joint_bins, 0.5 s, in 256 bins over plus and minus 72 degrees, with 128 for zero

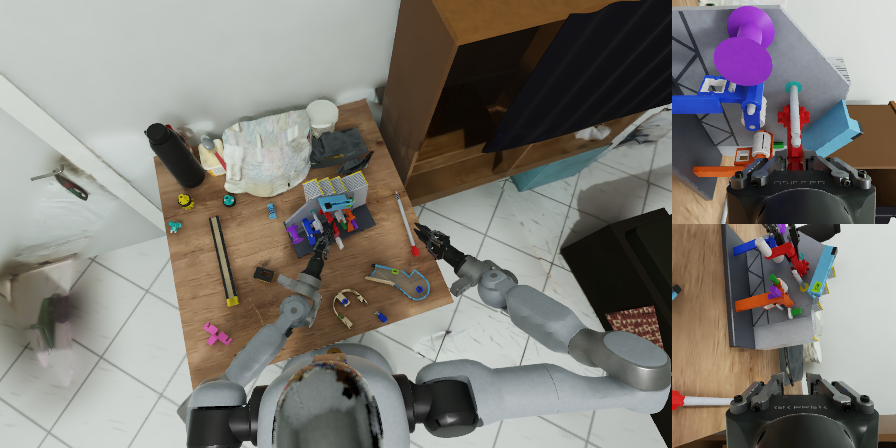R joints -90 -9 7 111 -10 13 29, 460 -294 174, 77 57 -28, 34 0 94, 26. L joints 73 -66 10 -109 -105 -20 1, 497 -30 164, 90 -43 1, -1 0 100, 18. Camera 78 -21 1264, 36 -2 -93, -8 -100 -1

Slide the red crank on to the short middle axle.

128 128 128 128 128 128 128 66 127 128 127 129 127 129 128 0
